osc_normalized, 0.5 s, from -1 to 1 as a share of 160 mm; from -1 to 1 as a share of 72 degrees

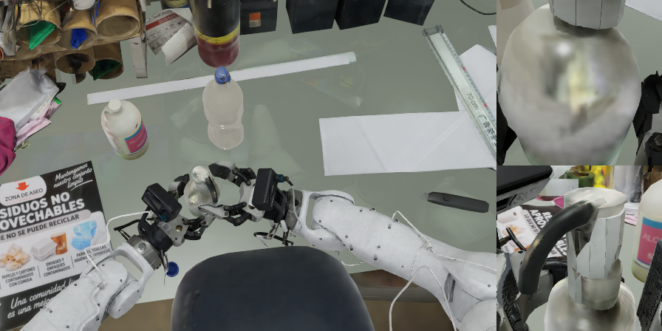R 472 28 164, 33 92 21, 94 -34 0, 77. L 486 37 92, 64 -76 -6, -76 -64 -1, 76. Camera 60 10 1230, 38 -6 -92, -14 -99 0

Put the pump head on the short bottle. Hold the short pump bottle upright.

[-0.032, -0.072, 0.002, 0.002, -0.001, -0.002, -0.29, 0.001, 0.004, -0.001, 0.000, 0.000, 0.000, 0.42]
